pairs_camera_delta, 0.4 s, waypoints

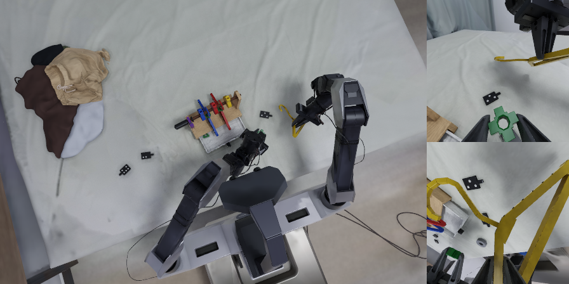R 336 -71 1180, -51 53 68, 84 48 26, 9. L 195 -35 1189, 47 -51 72, 76 65 -4, 30. Camera 1302, 0 -15 -99

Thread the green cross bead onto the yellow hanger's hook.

R: position x=-31 y=+27 z=-53 rotation rx=-24.0 ry=+8.4 rz=+22.0 grip=-9 | L: position x=+16 y=+8 z=-31 rotation rx=+12.0 ry=+2.6 rz=+14.6 grip=-30
